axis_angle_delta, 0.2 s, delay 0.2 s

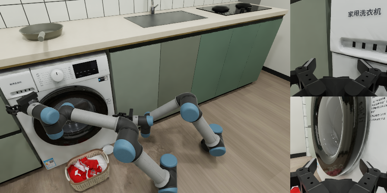R 440 430 366, 61 79 0, 79 -61 0, 85. L 552 921 691, 89 45 -5, 45 -89 -1, 85. Camera -492 804 1295, 65 -47 -59, -59 -81 0

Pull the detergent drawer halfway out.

right position: 0.0 0.0 0.0
left position: -0.8 -0.3 0.9; rotation: 0.74 -0.67 0.02 0.8
